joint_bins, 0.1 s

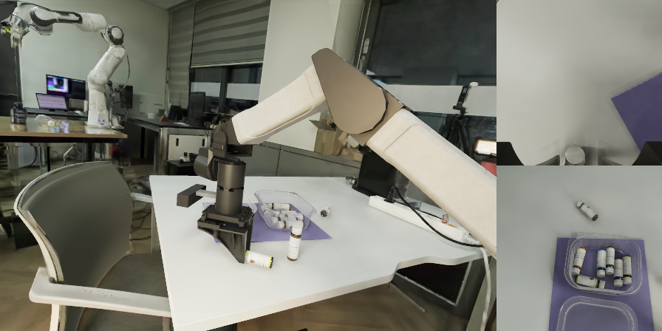R joints 33 147 117 -61 0 -28, 377 220 17, -2 -2 -100, 88 -48 -1, 44. Camera -80 371 307, 94 -28 -20, -26 -96 12

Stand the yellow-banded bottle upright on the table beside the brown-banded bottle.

129 133 137 122 130 129 151
